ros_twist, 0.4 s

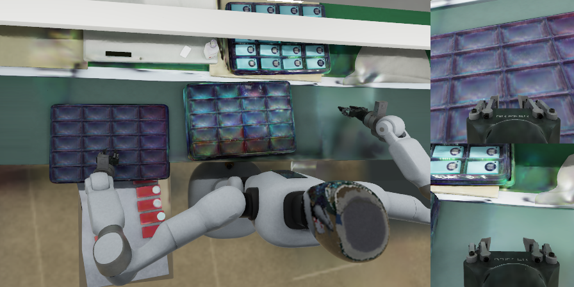R 403 -459 157, 47 4 -88, 6 -100 -1, 61. L 204 671 43, 51 6 -86, -8 -99 -11, 37. Camera 124 387 1376, 8 -16 -98, -1 -99 15

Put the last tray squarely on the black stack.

right_twist: {linear: {x: 0.000, y: 0.000, z: 0.000}, angular: {x: 0.00, y: 0.00, z: 0.00}}
right_gripper: {position: 0.062}
left_twist: {linear: {x: 0.060, y: 0.005, z: -0.013}, angular: {x: -0.27, y: 0.11, z: 0.23}}
left_gripper: {position: 0.035}
